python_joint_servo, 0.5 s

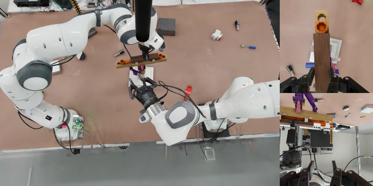R joints 65 -19 34 -135 -79 115 -64, 109 21 470, 88 43 -20, -45 89 -3, 40. L joints -31 19 -37 -91 12 107 14, 300 -41 330, 0 1 -100, -99 -11 0, 34. Camera -177 11 1164, 29 -1 -96, -6 -100 0
right.servo_j([1.137, -0.339, 0.596, -2.356, -1.381, 2.015, -1.110])
right.gripper.move(0.040)
left.servo_j([-0.545, 0.336, -0.649, -1.587, 0.209, 1.859, 0.247])
left.gripper.move(0.034)

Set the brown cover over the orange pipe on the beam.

left.servo_j([-0.545, 0.332, -0.649, -1.597, 0.216, 1.865, 0.235])
left.gripper.move(0.000)
